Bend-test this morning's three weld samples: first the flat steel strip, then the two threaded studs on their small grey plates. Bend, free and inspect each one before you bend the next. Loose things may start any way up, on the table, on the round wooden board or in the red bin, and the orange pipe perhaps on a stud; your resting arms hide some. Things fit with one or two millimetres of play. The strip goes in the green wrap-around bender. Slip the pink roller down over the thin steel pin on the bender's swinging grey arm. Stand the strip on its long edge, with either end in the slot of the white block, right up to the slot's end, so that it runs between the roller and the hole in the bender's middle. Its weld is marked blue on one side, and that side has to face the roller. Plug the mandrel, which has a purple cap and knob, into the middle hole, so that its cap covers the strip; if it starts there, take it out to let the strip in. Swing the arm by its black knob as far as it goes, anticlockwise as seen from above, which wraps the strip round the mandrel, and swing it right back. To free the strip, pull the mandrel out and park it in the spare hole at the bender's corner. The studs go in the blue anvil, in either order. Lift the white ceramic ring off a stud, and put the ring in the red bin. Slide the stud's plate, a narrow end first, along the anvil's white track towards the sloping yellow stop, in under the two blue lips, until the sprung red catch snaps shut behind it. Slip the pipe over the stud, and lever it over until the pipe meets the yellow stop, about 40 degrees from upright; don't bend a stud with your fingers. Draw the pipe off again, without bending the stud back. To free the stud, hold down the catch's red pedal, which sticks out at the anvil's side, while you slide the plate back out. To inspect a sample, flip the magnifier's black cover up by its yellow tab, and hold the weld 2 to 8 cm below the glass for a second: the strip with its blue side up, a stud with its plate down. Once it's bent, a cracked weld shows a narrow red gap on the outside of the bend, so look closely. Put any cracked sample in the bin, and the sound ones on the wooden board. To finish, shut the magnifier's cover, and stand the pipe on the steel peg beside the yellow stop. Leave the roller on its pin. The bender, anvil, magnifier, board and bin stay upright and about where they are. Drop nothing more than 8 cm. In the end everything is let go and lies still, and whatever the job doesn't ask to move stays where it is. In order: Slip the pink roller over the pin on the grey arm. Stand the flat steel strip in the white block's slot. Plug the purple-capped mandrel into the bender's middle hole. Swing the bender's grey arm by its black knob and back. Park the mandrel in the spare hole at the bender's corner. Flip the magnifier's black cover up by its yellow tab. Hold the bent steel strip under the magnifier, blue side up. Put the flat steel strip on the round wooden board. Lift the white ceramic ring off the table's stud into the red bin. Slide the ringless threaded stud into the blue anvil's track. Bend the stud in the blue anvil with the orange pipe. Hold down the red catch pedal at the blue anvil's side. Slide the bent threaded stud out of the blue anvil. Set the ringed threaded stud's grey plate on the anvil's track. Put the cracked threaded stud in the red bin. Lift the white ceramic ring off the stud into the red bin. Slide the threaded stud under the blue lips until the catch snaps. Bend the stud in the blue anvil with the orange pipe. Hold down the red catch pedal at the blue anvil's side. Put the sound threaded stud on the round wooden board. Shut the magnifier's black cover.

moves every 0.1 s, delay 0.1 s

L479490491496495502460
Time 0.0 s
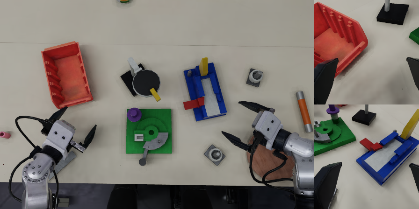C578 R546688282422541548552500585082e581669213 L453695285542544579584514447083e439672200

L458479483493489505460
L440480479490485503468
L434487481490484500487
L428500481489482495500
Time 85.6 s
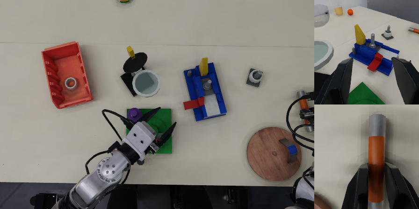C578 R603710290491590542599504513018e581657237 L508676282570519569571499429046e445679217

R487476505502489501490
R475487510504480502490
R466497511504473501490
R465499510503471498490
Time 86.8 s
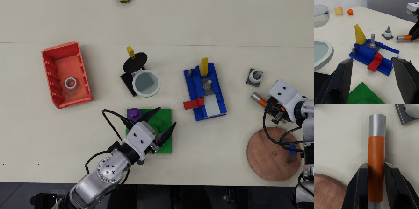C578 R575708291464590524561504579018e581658236 L508676282570519569571499429046e445679217

R489505498501493499490
R495506500501497500490
R499506501
R501505501
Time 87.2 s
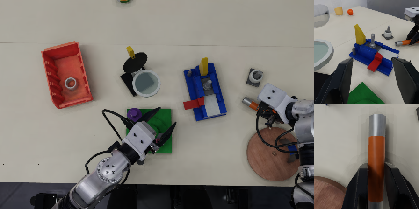C578 R572710290463590521556503583018e580659236 L508676282570519569571499429046e445679217

R500503501
R500502501
hold
hold
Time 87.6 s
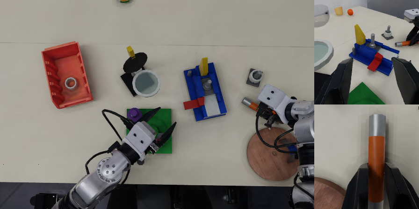C578 R572711290463590521556503583018e580660236 L508676282570519569571499429046e445679217

hold
hold
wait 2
R500500500500501500523
R500500500500500500523
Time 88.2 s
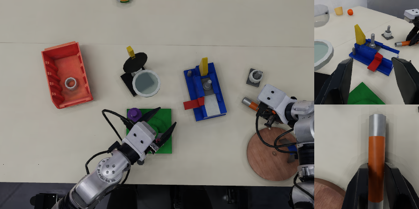C578 R572711290463590522556503583023e580660236 L508676282570519569571499429046e445679217

R500499500500500500517
hold
hold
hold
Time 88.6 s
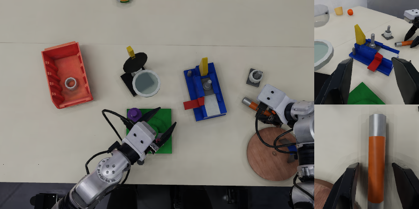C578 R572711290463590522556503583040e580659236 L508676282570519569571499429046e445679217

hold
R500491500
R500481500
R494475504495500492500
R488474508490500485500
R485481510487500480500
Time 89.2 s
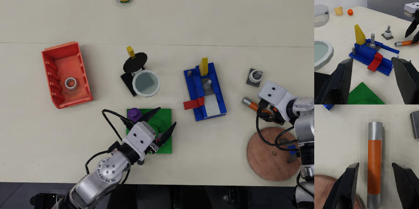C578 R570703293470594518556502583040e579656239 L508676282570519569571499429046e445679217

R486491506486502480500
R492500503488502483500
R499503501490502485500
R503505500493502490500e488490513
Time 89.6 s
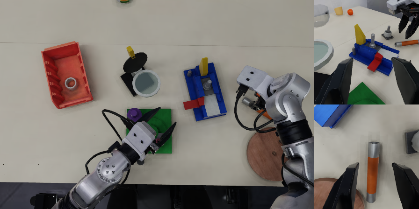C578 R565701295489599504556503583040e573652249 L508676282570519569571499429046e445679217

R503503501496501493500e493490508
R501503499498501497500
hold
hold
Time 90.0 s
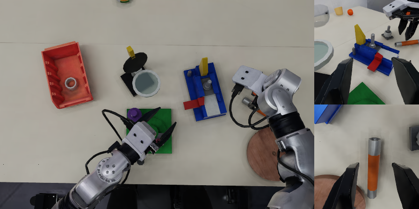C578 R566702295495600500557503582040e570650251 L508676282570519569571499429046e445679217

R499498501
R499498502
R499498502
R500498502
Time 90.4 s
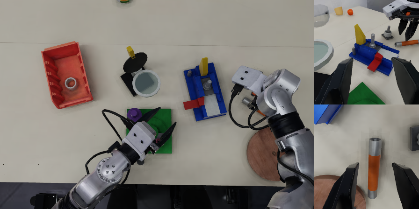C578 R566702295495600501557502582040e570650251 L508676282570519569571499429046e445679217

hold
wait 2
R499510500
R498520500
R499525499
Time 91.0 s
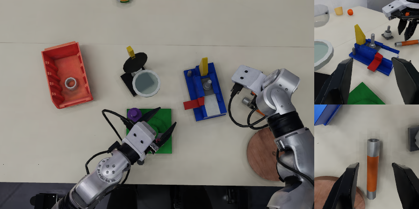C578 R565704295495600501557502582040e569651251 L508676282570519569571499429046e445679217

R500523500
R501516500
R501510500
R501505500500500500468
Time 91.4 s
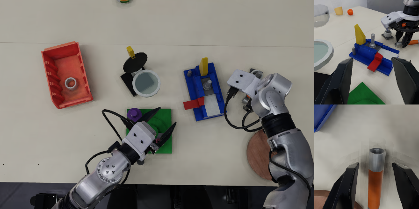C578 R565710295495600501557502582040e567654252 L508676282570519569571499429046e445679217

R501503499499499500468
R501502499499499501481
R500502499500500501491
R500502499500500500491
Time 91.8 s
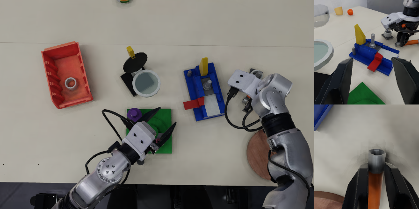C578 R566711295495600500557503582018e567654252 L508676282570519569571499429046e445679217

R500501499500500500491
R500486499
R500471499
R493461503508502506490
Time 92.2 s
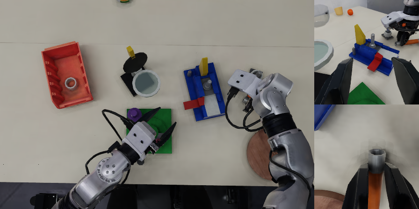C578 R565707295494600501557503582018e569653250 L508676282570519569571499429046e445679217

R486460506517505513490
R478458509523506519490
R474454512525505521490e522498480
R473450514526505521490e516502483
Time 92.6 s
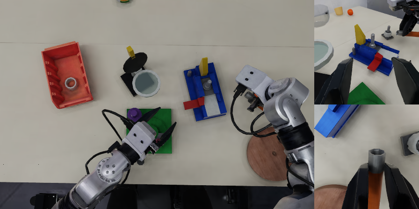C578 R561694297479595523563495578018e576652245 L508676282570519569571499429046e445679217

R472450513526504521490
R470451513526505521490
R471449515526506521490
R472451514526506521490
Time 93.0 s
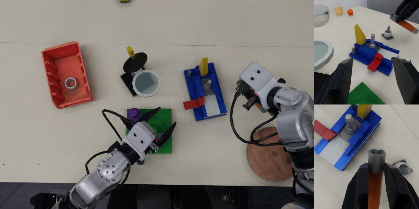C578 R550680301460576550569489572018e578657240 L508676282570519569571499429046e445679217

R474454514526507521490
R476460512525508520490
R477463511525508520490
R481471509524509520490
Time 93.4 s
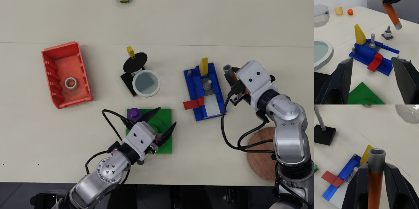C578 R539668306448547572577489563018e571668238 L508676282570519569571499429046e445679217

R483475509524510520490
R488483505522510519490
R492489502520509518490
R497496498517507515490
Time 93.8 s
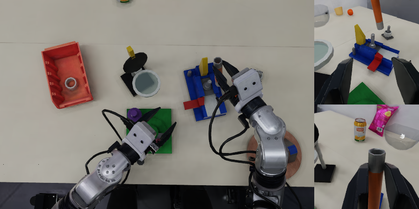C578 R533664308450515585586496551018e559679232 L508676282570519569571499429046e445679217

R498499496514506513490
R499500496509504509490
R498499496506502506490
R498498497504500502490
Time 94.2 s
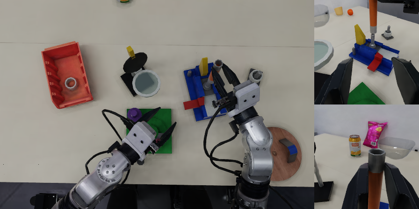C578 R534665308455498589589502545018e553684225 L508676282570519569571499429046e445679217

R497498497
R496497498
R496498497
R496499497
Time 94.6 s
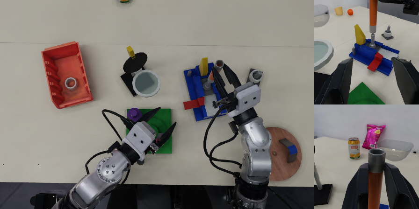C578 R534665308456497590590502544018e553684224 L508676282570519569571499429046e445679217

R496498497
R496498498
R496499499
R497500499
